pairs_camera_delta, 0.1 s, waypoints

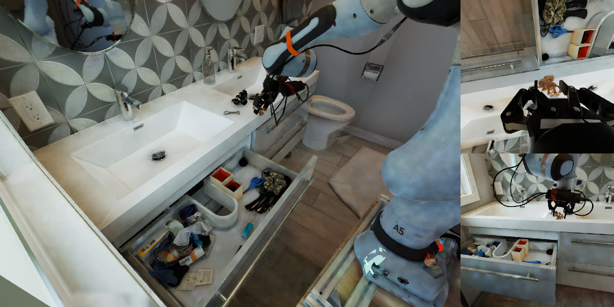R 133 -190 981, -26 67 69, -70 36 -62, 55. Camera 524, 0 -77 -64

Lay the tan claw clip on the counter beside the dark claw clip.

position x=-19 y=-38 z=+54 rotation rx=-1.1 ry=-22.9 rz=-10.9 grip=-40
